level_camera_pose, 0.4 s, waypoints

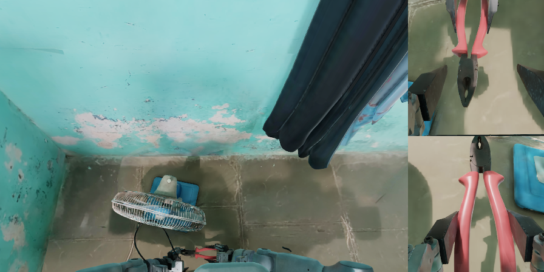R 43 1414 129, -80 58 16, 2 -25 97, 52. L -46 1362 99, 64 74 22, 4 26 -97, 72. Camera 1525, 2 88 48, 100 -2 0
R511854282420558516502475597052 L488841275564574522504526403072

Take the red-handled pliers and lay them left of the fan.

R509852281419557514499475597011 L492840275564574523504526404072
